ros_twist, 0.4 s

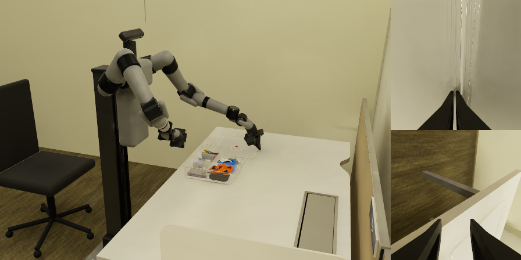R 177 176 51, 5 72 -69, -2 69 72, 31. L 554 360 15, 39 14 -91, -91 -5 -40, 2. Camera 943 -1638 850, -34 88 -34, 93 36 0

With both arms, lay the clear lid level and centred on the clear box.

right_twist: {linear: {x: 0.000, y: 0.000, z: 0.000}, angular: {x: 0.00, y: 0.00, z: 0.00}}
right_gripper: {position: 0.032}
left_twist: {linear: {x: -0.048, y: -0.005, z: 0.000}, angular: {x: -0.05, y: 0.16, z: -0.02}}
left_gripper: {position: 0.003}
